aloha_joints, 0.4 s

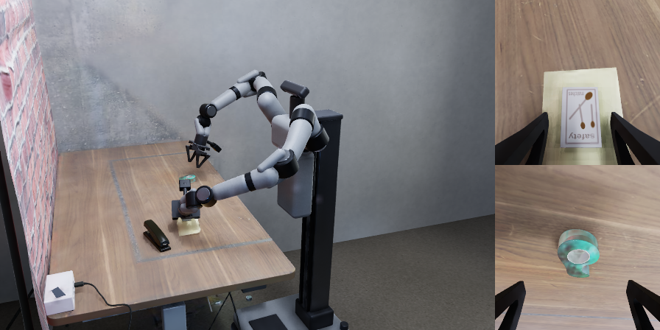R joints -57 105 -60 -129 -84 -47 -9, 369 -340 83, 34 5 -94, -14 99 0, 87. L joints -58 38 -65 -74 32 -10 -68, 520 48 24, -19 -75 -64, -97 25 -1, 55. Torso joints 590. Base. Camera 932 1643 819, -36 -87 -34, -92 39 0
[-1.015, 0.672, -1.130, -1.288, 0.563, -0.166, -1.188, 0.61, -0.991, 1.825, -1.050, -2.249, -1.464, -0.824, -0.159, 0.97, 0.590, 0.000, 0.000, 0.000]

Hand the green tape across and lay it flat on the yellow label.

[-1.053, 0.711, -1.127, -1.316, 0.594, -0.158, -1.237, 0.63, -0.891, 1.719, -1.064, -2.172, -1.532, -0.746, -0.179, 0.99, 0.590, 0.000, 0.000, 0.000]
